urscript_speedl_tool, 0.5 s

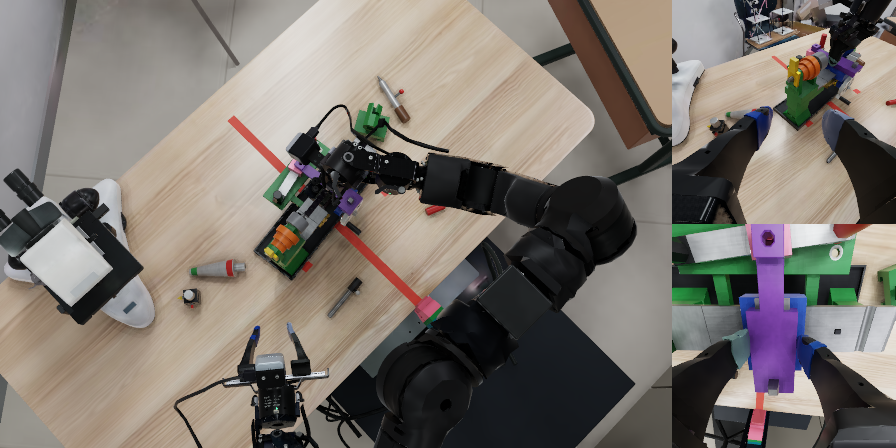R -10 1279 374, -14 98 11, 61 0 79, 40. L -102 1183 107, -8 26 96, 100 0 9, 44. Camera 1402, 0 97 23, 100 0 0

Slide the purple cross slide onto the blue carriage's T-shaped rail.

speedl(in_tool([0.005, 0.001, 0.003, 0.00, 0.00, 0.00]), a=5) # right
rq_move(174) # right
speedl(in_tool([0.000, 0.000, 0.000, 0.00, 0.00, 0.00]), a=5) # left
rq_move(143) # left
